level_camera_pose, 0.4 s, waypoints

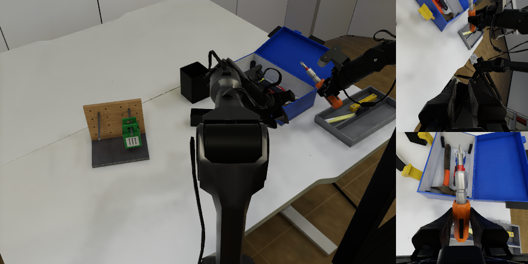R 381 685 925, -32 81 49, 70 -14 70, 32. L 190 592 674, 63 73 25, 77 -62 -14, 23. Camera 803, 0 68 73, 100 0 0
R595671481468581549570486570032 L547648419563573525577438486023

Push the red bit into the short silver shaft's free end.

R609679477485594530599514506000 L547648419563573525577438486024
